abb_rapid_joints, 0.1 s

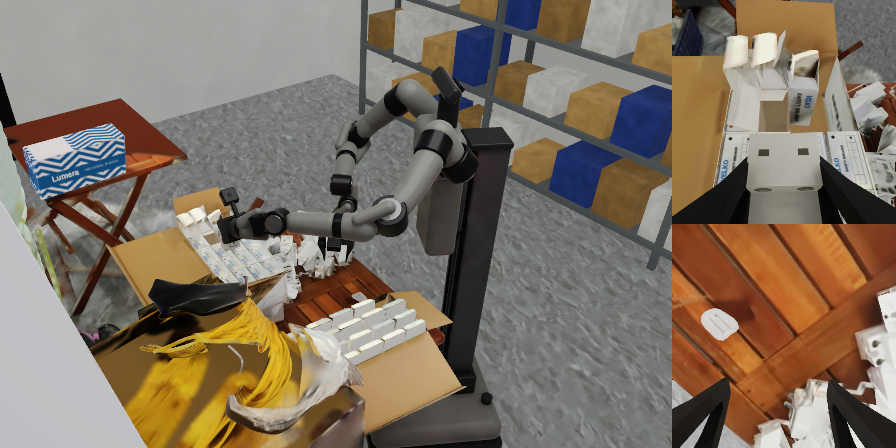R joints -40 24 -71 -116 38 81 -1, 308 41 150, 7 17 -98, 98 -19 3, 64. L joints -50 38 -41 -76 40 17 -47, 620 109 333, 40 -77 -50, -89 -46 0, 38. Camera 453 1586 1339, -8 -82 -56, -100 9 0
T_ROB_R: MoveAbsJ [-40.3,24.0,-71.0,-116.3,37.8,80.8,-1.1], vmax, fine, tool0;
T_ROB_R: g_MoveTo 64.2;
T_ROB_L: MoveAbsJ [-50.5,38.3,-40.6,-76.1,40.4,16.8,-47.0], vmax, fine, tool0;
T_ROB_L: g_MoveTo 38.3;

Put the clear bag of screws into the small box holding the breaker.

T_ROB_R: MoveAbsJ [-39.9,21.4,-74.1,-113.8,39.3,81.1,1.4], vmax, fine, tool0;
T_ROB_R: g_MoveTo 65.1;
T_ROB_L: g_MoveTo 0.0;
